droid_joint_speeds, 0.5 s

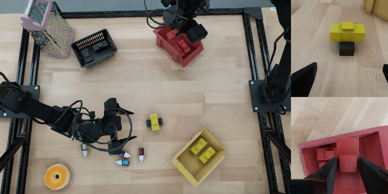R joints -36 113 95 -66 -15 -68, 213 -118 127, -14 24 -96, 86 50 0, 26. L joints -24 111 34 45 -27 -16, -103 48 38, 10 -87 -47, -99 -11 -1, 78. Camera -201 -2 802, 25 0 -97, -3 -100 -1

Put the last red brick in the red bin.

[-0.06, 0.12, 0.12, -0.04, 0.00, -0.10, 0.83, 0.00, 0.00, 0.00, 0.00, 0.00, 0.00, 0.00]
